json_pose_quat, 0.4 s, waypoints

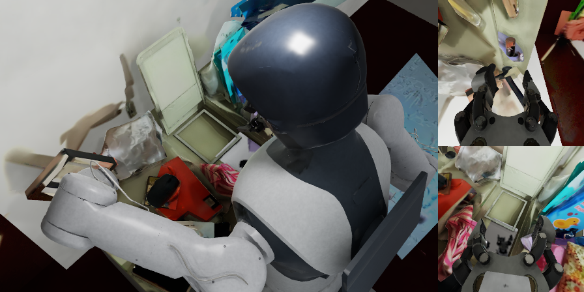R 363 -235 201, 83 32 -46, 42 -90 13, 100. L 472 286 142, 28 0 -96, 0 100 0, 50. Camera -123 400 1319, 35 -38 -86, -73 -69 0
{"right": {"position": [0.363, -0.235, 0.201], "rotation": [0.057, -0.826, -0.218, -0.516], "gripper": 0.100}, "left": {"position": [0.472, 0.286, 0.142], "rotation": [0.139, 0.000, 0.990, -0.001], "gripper": 0.050}}

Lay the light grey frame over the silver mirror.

{"right": {"position": [0.368, -0.230, 0.182], "rotation": [0.060, -0.831, -0.307, -0.459], "gripper": 0.086}, "left": {"position": [0.462, 0.292, 0.185], "rotation": [0.136, 0.000, 0.991, -0.002], "gripper": 0.060}}
